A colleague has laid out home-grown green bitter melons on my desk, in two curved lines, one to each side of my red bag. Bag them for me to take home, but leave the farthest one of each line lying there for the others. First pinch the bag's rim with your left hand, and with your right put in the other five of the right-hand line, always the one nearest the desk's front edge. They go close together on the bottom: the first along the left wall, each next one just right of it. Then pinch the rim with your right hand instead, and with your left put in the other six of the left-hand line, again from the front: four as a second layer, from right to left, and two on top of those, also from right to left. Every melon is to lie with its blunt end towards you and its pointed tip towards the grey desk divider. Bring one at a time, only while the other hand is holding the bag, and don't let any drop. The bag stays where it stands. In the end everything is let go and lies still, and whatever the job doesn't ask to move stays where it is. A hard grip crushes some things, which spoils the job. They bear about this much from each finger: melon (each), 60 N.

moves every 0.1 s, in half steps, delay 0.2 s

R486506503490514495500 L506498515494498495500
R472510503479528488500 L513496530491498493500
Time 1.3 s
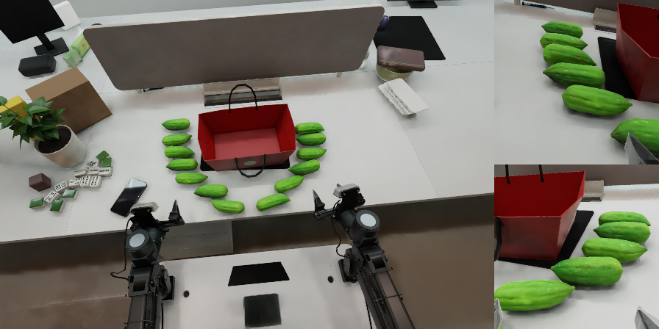C559 R563698344468521592595510530088 L428700333501526597598483504088

R465506508469552485500 L519480550491494489500
R462502514465568486500 L523470565492490485500
R456502514463578492488 L528468577488490481472
R457510510458580496488 L530470582486490478472
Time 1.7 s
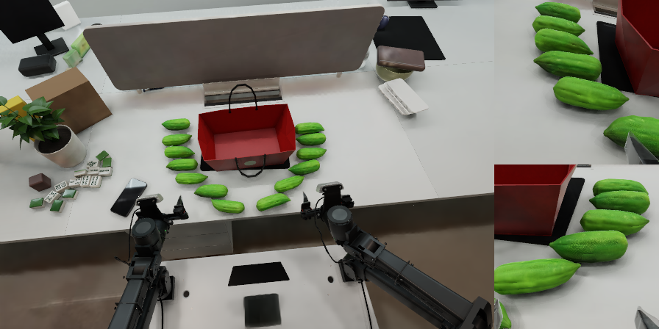C559 R554703344487543589599502514088 L432702339502537593598479506088

R458520502454578499484 L534474582484490476460
R458524494451578503490 L534480580482492476473
R457524487449578509489 L534484578482492476481
R457524485446578512493 L536488576480496476493
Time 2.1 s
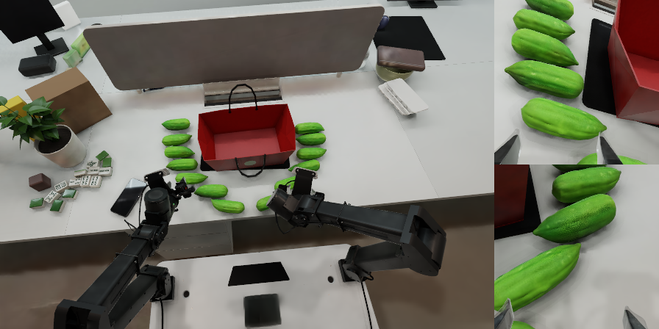C559 R542705347527567569595495468071 L438697355504548588593467514044

R455520485448578517500 L538490574480498476500
R451518485450576521500 L539492570480498476500
R452516483453574525500 L536498562482500478500
R452516483455574527500 L534502556484500480500
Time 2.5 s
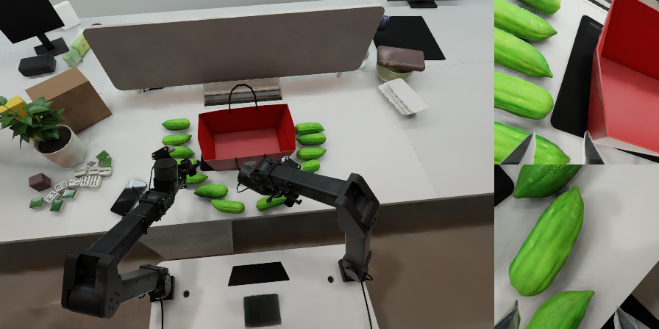C559 R529710348541588526570488430062 L445695370509557582587456521031

R458512481463562524500 L529506545488500483500
R466508482472552521500 L524508537491500487500
R484500484483530510500 L514506520495500491500
R497496488492512501500 L507500507
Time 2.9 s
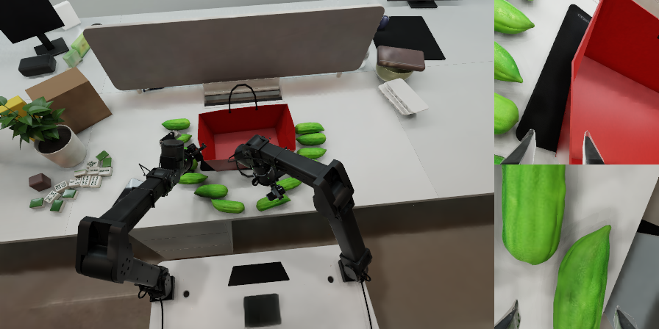C559 R519714347526596488538479410062 L451696381516563576581448526031

R505494490496504496500 L502496502
R507494491 L502496502
R507496491
R507496491
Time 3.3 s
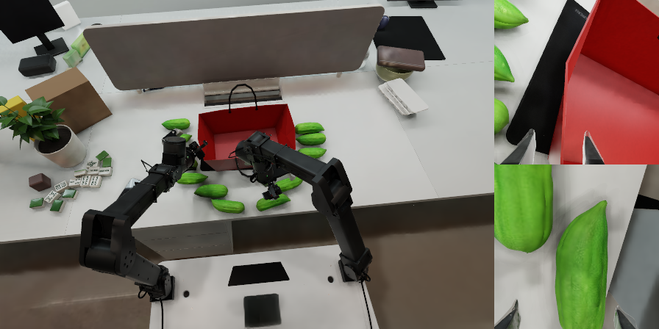C559 R517714347520596483530477407062 L453697382518564575580446527031

R505496492
R504498496
hold
hold
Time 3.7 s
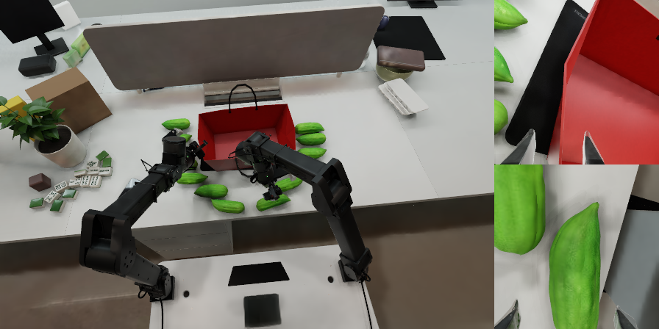C559 R518714346522596481530475408062 L453696382518564575580446527031

hold
L507518509
L512538517
R501520494500498500500 L514540522500500502487
R501540488 L510530521502500502487
R499546490 L505512515504498500475
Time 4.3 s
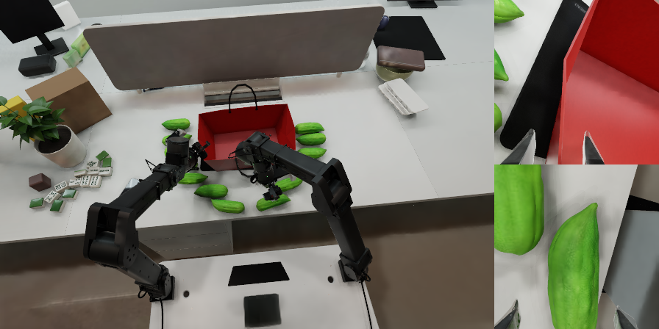C559 R518715345522596481529475408062 L455701384518565574580446527028

R497540494 L499498508504498500481
R496532498 L495494506504498500493
R494528497 L494496503
R494514501502498504460 L496496502
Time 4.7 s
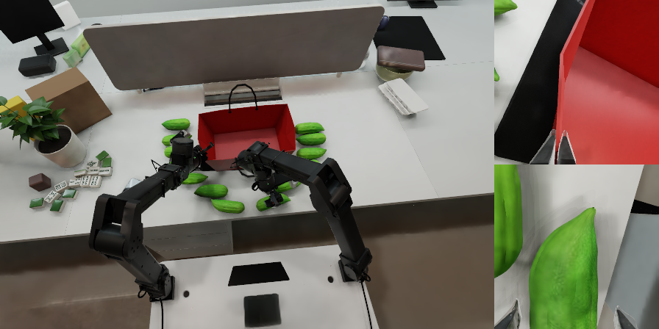C559 R520723343524595480530473408062 L456704386519565574580447526002

R494500503502498502460 L498496502
R496496504502498502460 L496496502
R496496502500498502460 L496496502
R489468507506492503460 L498496502
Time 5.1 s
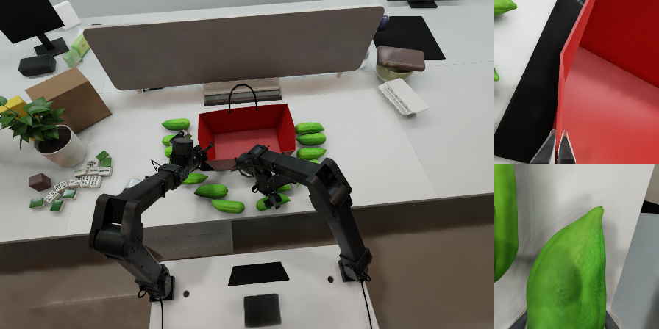C559 R519725343523595481530474408045 L456704386519565574580447526002

R480440514510486503460 L498496502
R463410530521470506490 L498498502
R453394541529458507490
R450392559533450510490
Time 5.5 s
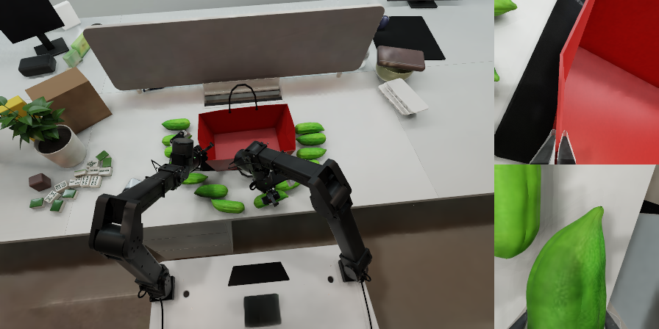C559 R516719345522597486536479409045 L456704386519564574581447526002

R452396571533448512490
R454412590533448513490
R453428600531448515490
R448446609528446521490
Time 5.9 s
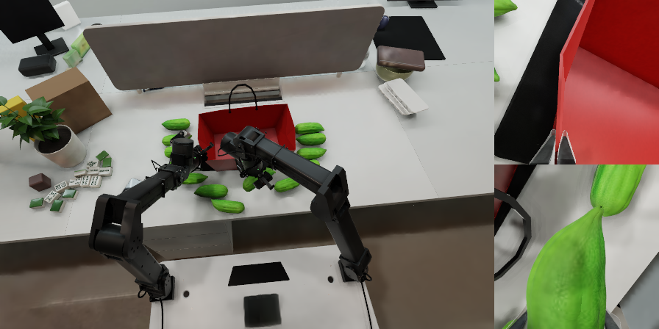C559 R505698356512598512562502422045 L456704386519564574581447526002

R444456615529444527490
R435478618526442535490
R429492617526442541490
R422522606521440544490
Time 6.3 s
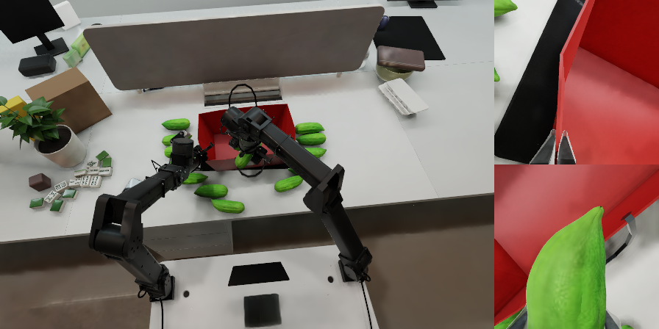C559 R496690376492596528581523447045 L456704386519564574581447526002

R419540598519438548490
R416566574517438546490
R416580552516438544490
R416576529514446540490
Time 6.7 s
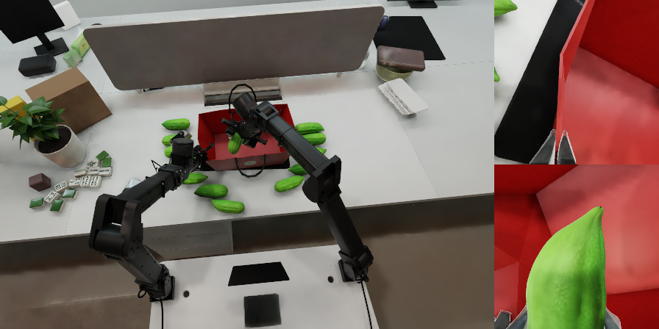C559 R486698395458587527585548477045 L456704386519564574581447526002

R424566518514454538490
R436544511513466528490
R443526510512476523490
R453508509508486517490
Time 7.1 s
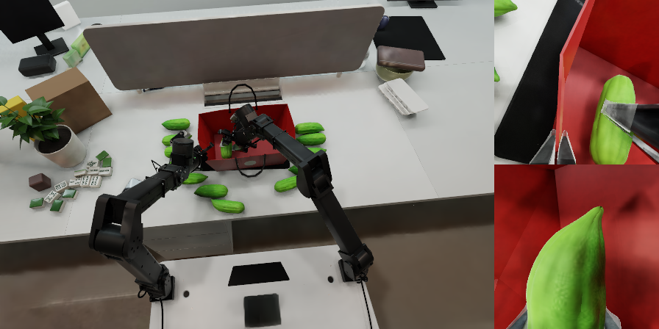C559 R474718399437576513577563502045 L456704386519564574581447526002

R457496508509490513490
R469490505507494509490
R482490500505494507490
R488490501505496507490
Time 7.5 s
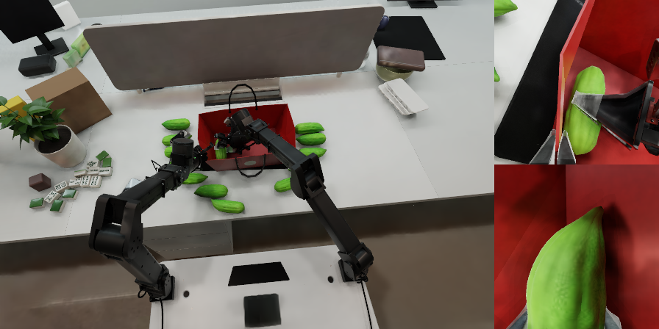C559 R468723400432572511573568508045 L456704386519564574581447526002

R488490501505496507490
R490490501506496505490
R490490501506496505490
R490490501504496504490
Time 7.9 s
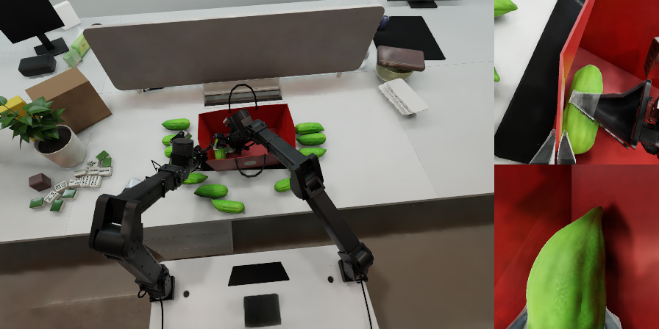C559 R468723400431571510572569509045 L456704386519564574581447526002

R492492501
R496492502
R500492502
R500494502
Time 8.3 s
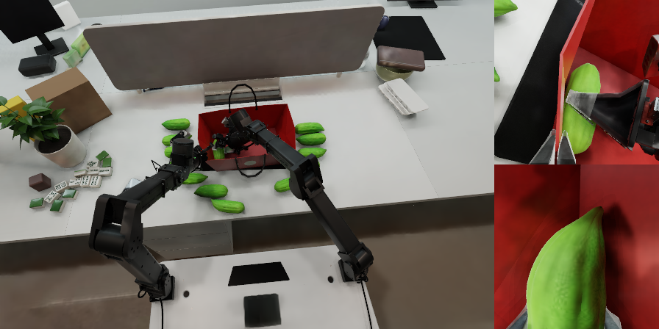C559 R466723400430571510572569510045 L456704386518564574581447526002

R500494504
R500494502
hold
hold
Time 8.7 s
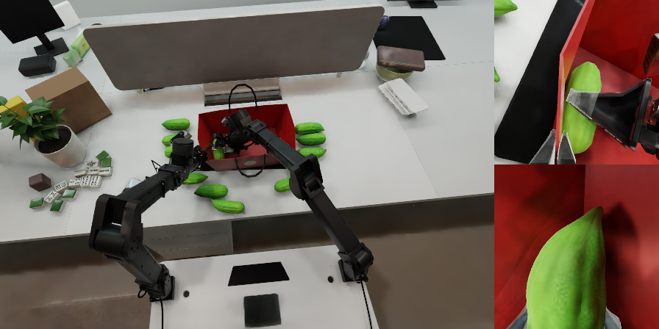C559 R466722400429570510571570511045 L456704386518564574581447526002

hold
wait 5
R500498500500500500514
R500498500500500500505
R516484500500502498500
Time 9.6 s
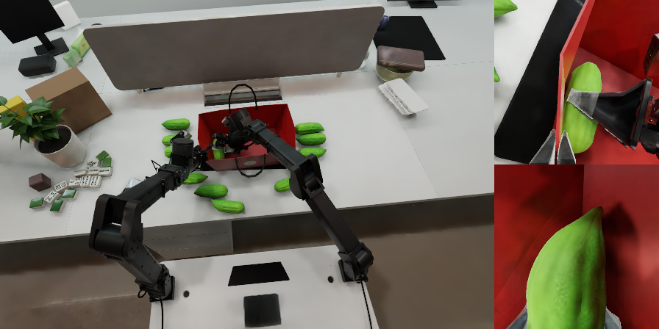C559 R466722400429570510571570511045 L456704386518564574581447526002

R530470501
R555438498503514488507
R577418494502526478507
R590408487499540468507
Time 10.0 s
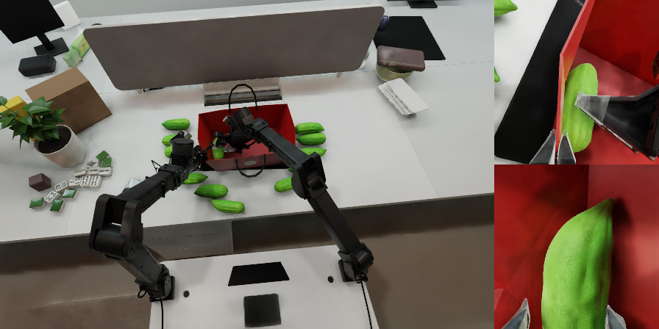C559 R469718399430571510572569510051 L456704386518564574581447526002

R595412478496550461500
R601434456492558459500
R603448440490562461500
R606470429492566465500
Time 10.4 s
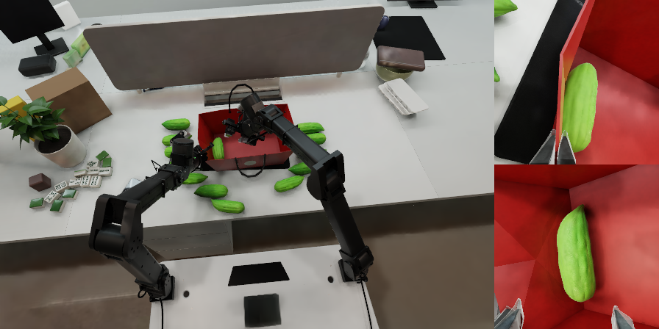C559 R485697396448581526583556492059 L456704386518564574581447526002

R611488421491570467500
R611516419491572469500
R609534419491574471500
R607556423489572473500
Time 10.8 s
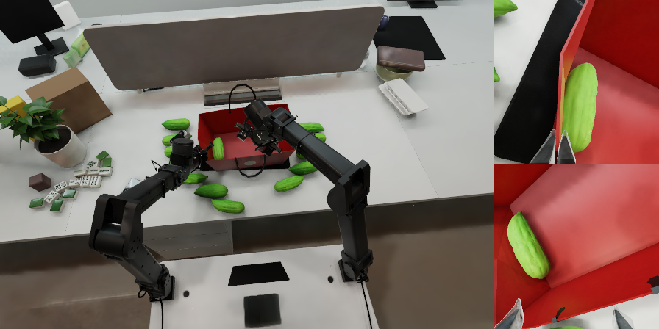C559 R503689381477590536582538458059 L456704386518564574581447526002

R606568429489572473500
R599580442487568474500
R594586451487566474500
R580578464488556479500
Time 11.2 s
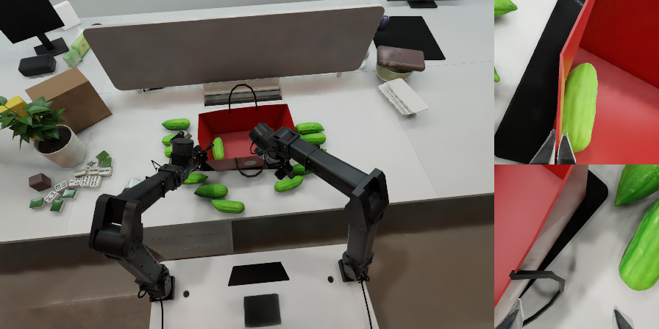C559 R521699366506595532561522424059 L456704386518564574581447526002

R569566473490546481500
R546540487494528485500
R524518497499512488500
R516506500499504490500
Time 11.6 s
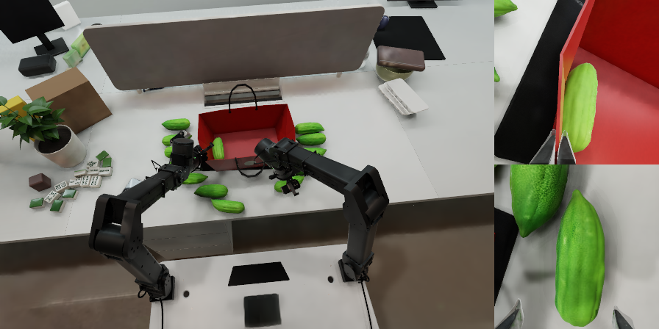C559 R533712359521596520536511407059 L456704386518564574581447526002

R516506498499502490500
R516506498499500490500
R516506498499500490500
R514506499499500490500
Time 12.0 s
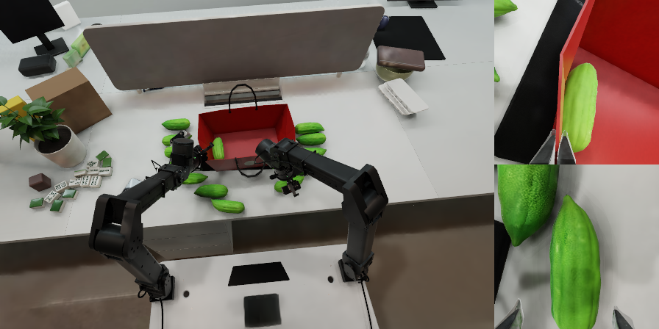C559 R534712359522596519533511406059 L456704386518564574581447526002

R508504499499500494500
R504500498
hold
hold
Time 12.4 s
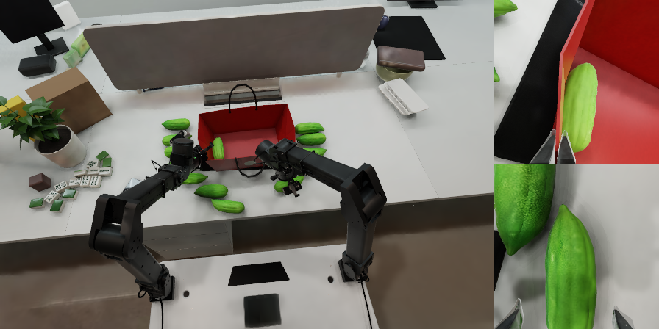C559 R535713359526595518533509406059 L456704386518564574581447526002

R504520504
R505542507
R505550511
R503546512
R501536510
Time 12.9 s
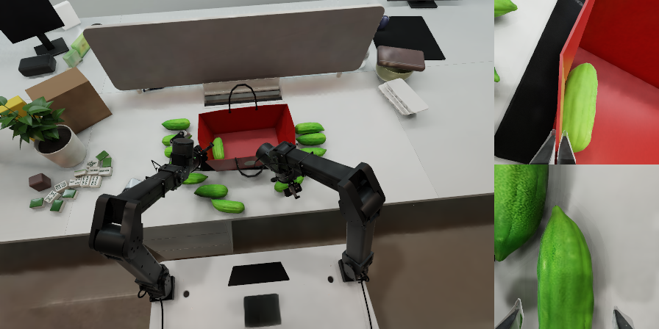C559 R536718359527595518533508406059 L456704386518564574581447526002

R501532508
R501518506502500500460
R500506504502500500460
R498500502500500500460
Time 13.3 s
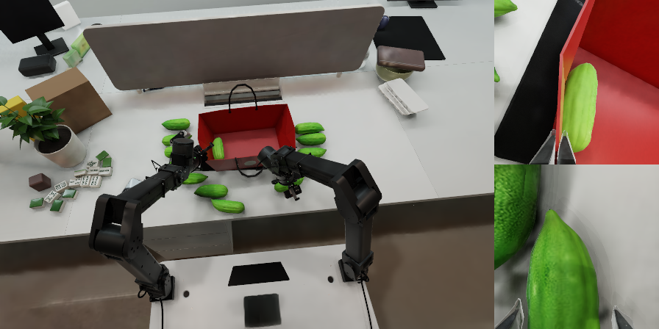C559 R537724361527595518532509406053 L456704386518564574581447526002

R498498500500500500460
R490468501504492500460
R481438504506486501490
R463396512512474501490
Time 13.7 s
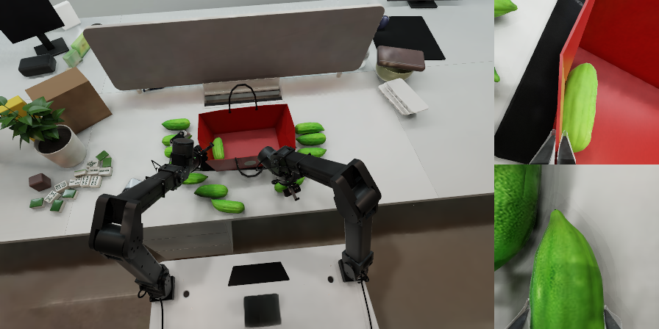C559 R537724361527595518533509406046 L456704386518564574581447526002

R452374519518462500490
R442372532518454502490
R439380546516450502490
R430408569514446505490
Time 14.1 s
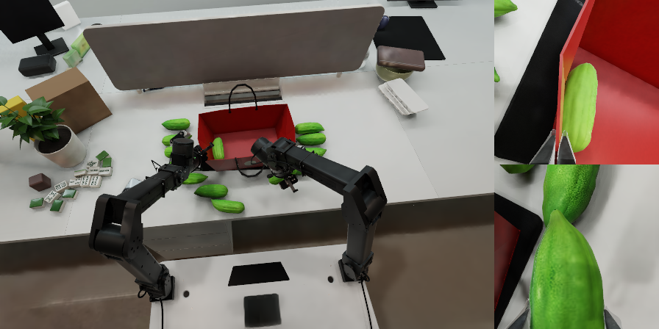C559 R529706363521593530548517414046 L456704386518564574581447526002

R425436587511442507490
R415474600507438511490
R410492607505436515490
R405522601504434517490
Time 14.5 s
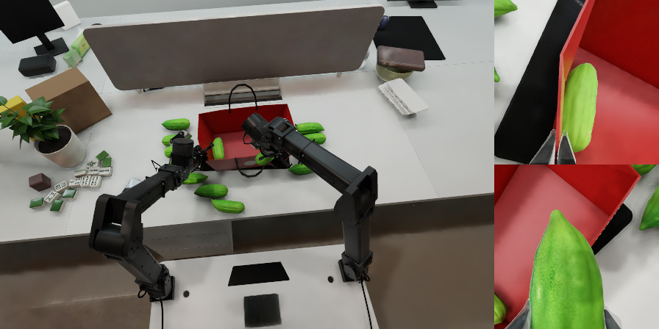C559 R515689377504591542573526436046 L456704386518564574581447526002

R404542590504432517490
R404568568506430517490
R404584548508430519490
R412584531508436519490
